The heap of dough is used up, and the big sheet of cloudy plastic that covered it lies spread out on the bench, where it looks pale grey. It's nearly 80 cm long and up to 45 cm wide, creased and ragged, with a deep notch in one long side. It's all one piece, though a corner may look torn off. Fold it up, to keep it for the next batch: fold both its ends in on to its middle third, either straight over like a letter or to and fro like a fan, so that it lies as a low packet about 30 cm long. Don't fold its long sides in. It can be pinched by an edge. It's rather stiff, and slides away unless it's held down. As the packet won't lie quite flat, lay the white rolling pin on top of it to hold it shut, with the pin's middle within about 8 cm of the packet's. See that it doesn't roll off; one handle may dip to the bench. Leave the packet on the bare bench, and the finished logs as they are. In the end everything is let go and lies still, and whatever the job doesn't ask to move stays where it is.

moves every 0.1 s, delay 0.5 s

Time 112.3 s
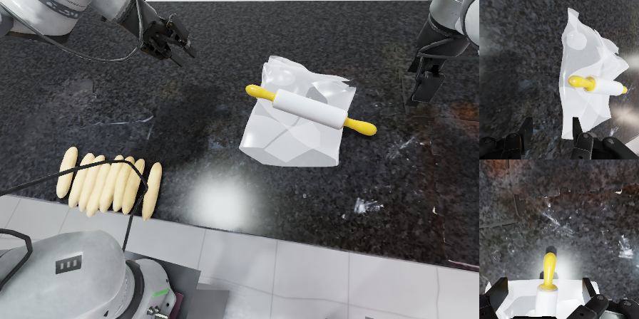C564 R576627348500600500471500404088e618530239 L452625386556582491581443488050e415514285

hold
hold
hold
hold
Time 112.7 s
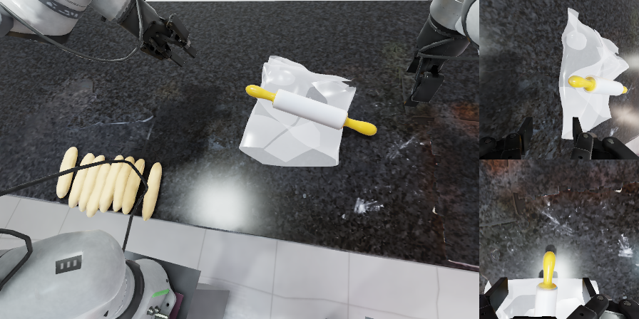C564 R576627348500600500471500404088e618531239 L452625386556582491581443488050e415514285

hold
hold
hold
R502500501
R502500501
R502499501
R502500501
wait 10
R487506506500501502500
R474511511501501503500
R462516517501502504500
R468513516502501504500
R466514518502501505500
R465515520503502506500
R461517523504503507500
R469514518503502506500
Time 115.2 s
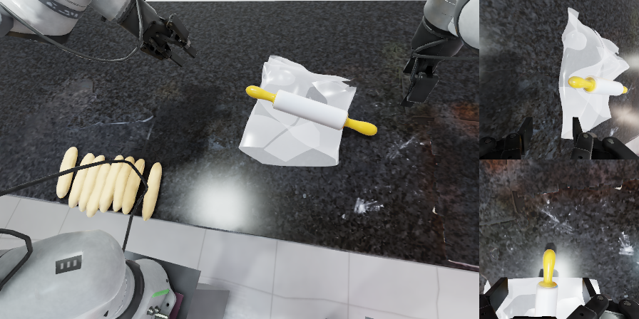C564 R573628349500600499470499405088e618531242 L452625386556582491581443488050e415514285

R467514519503502506500
R465515521503502507500
R459517524503502507500
R468513519503502506500e491509520
